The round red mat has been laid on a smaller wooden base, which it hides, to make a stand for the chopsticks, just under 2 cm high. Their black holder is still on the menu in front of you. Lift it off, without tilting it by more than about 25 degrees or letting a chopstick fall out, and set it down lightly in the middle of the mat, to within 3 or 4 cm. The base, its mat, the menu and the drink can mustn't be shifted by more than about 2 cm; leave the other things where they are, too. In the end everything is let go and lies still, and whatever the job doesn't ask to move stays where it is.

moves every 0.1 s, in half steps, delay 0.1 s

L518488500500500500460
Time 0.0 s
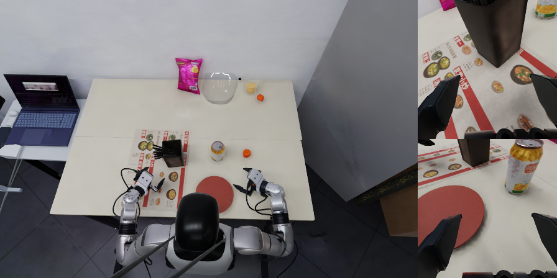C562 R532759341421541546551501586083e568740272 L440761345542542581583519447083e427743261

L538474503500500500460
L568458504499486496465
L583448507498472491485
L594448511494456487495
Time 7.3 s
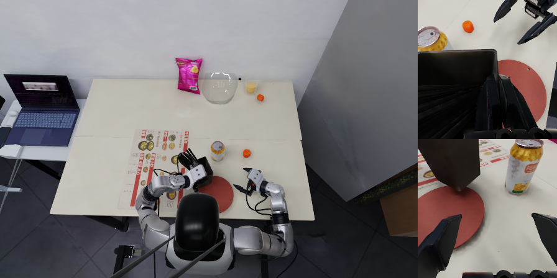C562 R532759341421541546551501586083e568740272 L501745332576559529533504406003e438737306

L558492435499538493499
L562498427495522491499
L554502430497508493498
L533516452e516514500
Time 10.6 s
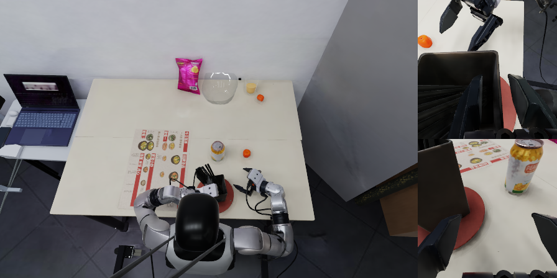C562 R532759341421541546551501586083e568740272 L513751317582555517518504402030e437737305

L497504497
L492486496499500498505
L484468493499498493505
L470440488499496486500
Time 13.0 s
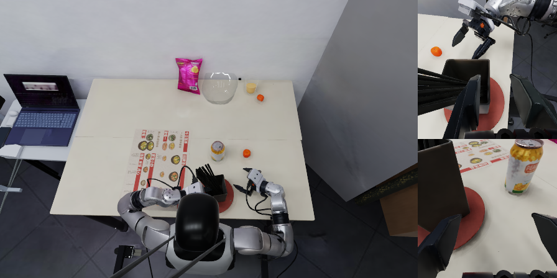C562 R532759341421541546551501586083e568740272 L504734313588544519521500402034e425729300

hold
hold
hold
hold
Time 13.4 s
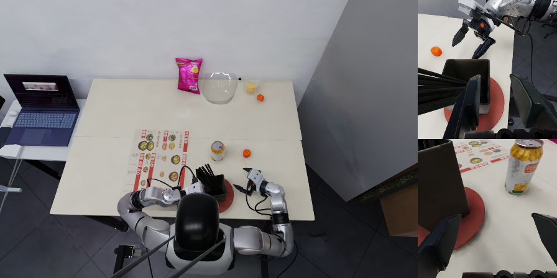C562 R532759341421541546551501586083e568740272 L504734313588544519521500402034e425729300

done
